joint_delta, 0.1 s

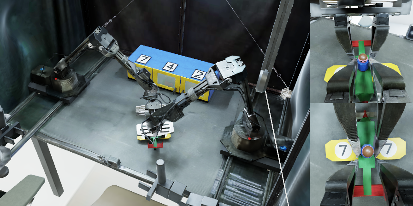R joints 33 19 19 -31 58 114, -140 -100 38, 38 20 -90, 48 -88 0, 28. L joints 9 45 0 88 -66 -48, -117 -87 53, -85 -45 -27, -47 88 2, 18. Camera -963 -468 1076, 67 30 -68, 41 -91 0

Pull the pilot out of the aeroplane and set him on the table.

R501497504501499502472 L500457506510498471482
